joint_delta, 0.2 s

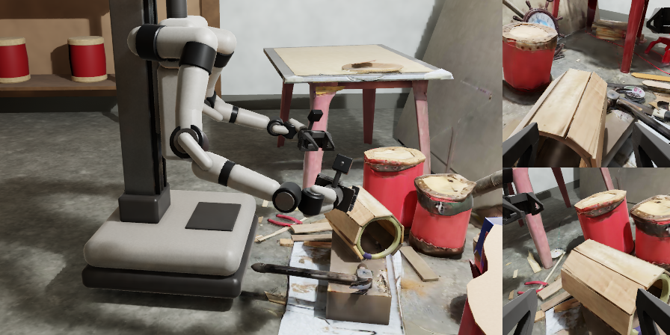R joints 2 30 5 -82 26 -2 -84, 517 -186 399, 27 96 -9, 93 -28 -23, 69. L joints 23 33 12 -101 29 -8 -66, 473 206 380, 55 -83 -8, -82 -55 13, 65. Torso joints 199. Base. Camera 450 -1590 957, -12 93 -34, 99 13 0

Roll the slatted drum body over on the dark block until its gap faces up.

R499500500500500500500499 L500500500500500500499499 T488 B500500500
